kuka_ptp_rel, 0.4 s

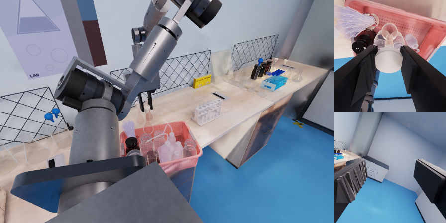R joints 122 13 22 -114 98 140 20, 219 -512 741, 99 6 12, 0 -89 46, 72. L joints -51 65 -25 109 -45 69 -1, 321 596 267, -4 -20 -98, 99 -14 -1, 30. Base. Head 55 35. Camera 56 46 665, 47 67 -57, 82 -57 0

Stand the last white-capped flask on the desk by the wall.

L: PTP_REL {A1 -1.02, A2 0.78, A3 1.64, A4 -0.95, A5 1.07, A6 2.02, A7 -0.68}
L: GRIP(25.1)
